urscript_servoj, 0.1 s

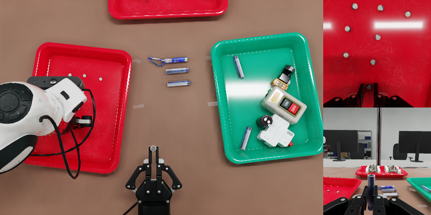R joints 71 48 17 -111 -101 82 156, 307 15 110, 100 -1 0, -1 -100 0, 13. L joints -17 21 -17 -139 14 157 -46, 383 232 20, -1 0 -100, -1 -100 0, 21. Camera 307 -18 865, 14 2 -99, -2 -100 -2
servoj([1.2307, 0.8390, 0.2927, -1.9366, -1.7615, 1.4233, 2.7215]) # right
rq_move(219) # right
servoj([-0.3014, 0.3665, -0.2990, -2.4267, 0.2422, 2.7472, -0.8039]) # left
rq_move(195) # left

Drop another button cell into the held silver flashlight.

rq_move(255) # right
servoj([-0.3026, 0.3709, -0.2975, -2.4277, 0.2476, 2.7505, -0.8076]) # left
rq_move(197) # left
